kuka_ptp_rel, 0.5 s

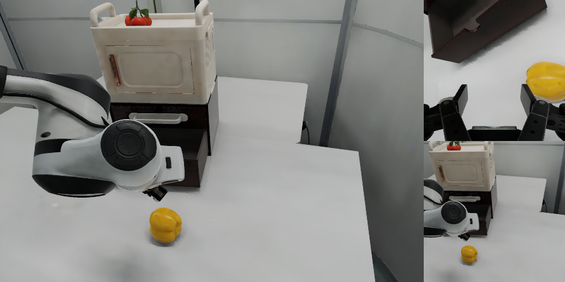R joints -29 -5 -1 -127 51 123 -50, 547 -158 187, 47 47 -75, -1 -84 -54, 68. Camera 144 -566 662, 74 38 -56, 43 -90 -5

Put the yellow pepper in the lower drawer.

PTP_REL {A1 -1.21, A2 10.02, A3 -2.71, A4 11.65, A5 -8.11, A6 -11.17, A7 -31.78}
GRIP(80.3)
